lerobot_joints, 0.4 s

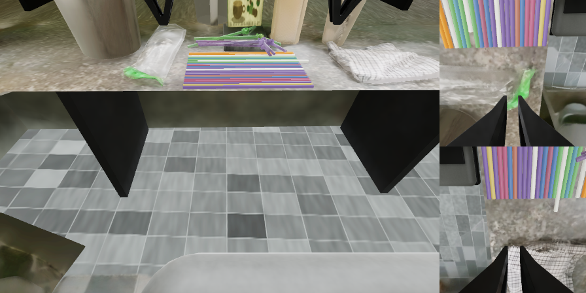R joints -110 44 -72 -87 15 36 -99, 484 -145 116, -1 0 -100, 100 1 -1, 11. L joints -108 46 -71 -88 14 36 -99, 490 157 112, 0 0 -100, -100 -1 0, 11. Torso joints 280. Base. Camera 63 59 225, 70 0 -72, 0 -100 0
{"right_j1.pos": -109.9, "right_j2.pos": 44.2, "right_j3.pos": -72.0, "right_j4.pos": -87.3, "right_j5.pos": 15.2, "right_j6.pos": 36.3, "right_j7.pos": -99.0, "right_grip.pos": 12, "left_j1.pos": -108.1, "left_j2.pos": 45.6, "left_j3.pos": -70.9, "left_j4.pos": -87.6, "left_j5.pos": 14.1, "left_j6.pos": 35.8, "left_j7.pos": -98.8, "left_grip.pos": 12, "t1.pos": 280.0, "forward.pos": 0.0, "left.pos": 0.0, "turn_left.pos": 0.0}

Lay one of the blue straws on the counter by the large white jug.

{"right_j1.pos": -109.9, "right_j2.pos": 44.2, "right_j3.pos": -72.0, "right_j4.pos": -87.3, "right_j5.pos": 15.2, "right_j6.pos": 36.3, "right_j7.pos": -99.0, "right_grip.pos": 12, "left_j1.pos": -107.7, "left_j2.pos": 41.9, "left_j3.pos": -77.1, "left_j4.pos": -83.3, "left_j5.pos": 17.8, "left_j6.pos": 33.8, "left_j7.pos": -92.6, "left_grip.pos": 13, "t1.pos": 280.0, "forward.pos": 0.0, "left.pos": 0.0, "turn_left.pos": 0.0}
